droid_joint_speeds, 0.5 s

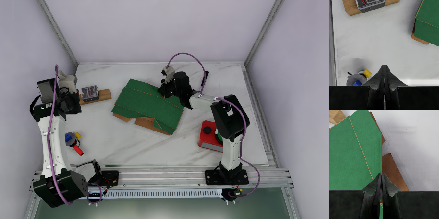R joints 30 112 69 20 -17 6, 443 12 126, 61 70 -37, 68 -71 -20, 3. L joints 19 61 66 -52 13 14, 266 367 239, 70 0 -72, 0 -100 0, 0. Camera -184 -6 960, 51 -1 -86, -1 -100 0

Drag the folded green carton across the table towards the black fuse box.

[-0.01, 0.39, 0.70, -0.62, -0.68, -0.44, 1.00, 0.00, 0.00, 0.00, 0.00, 0.00, 0.00, 1.00]
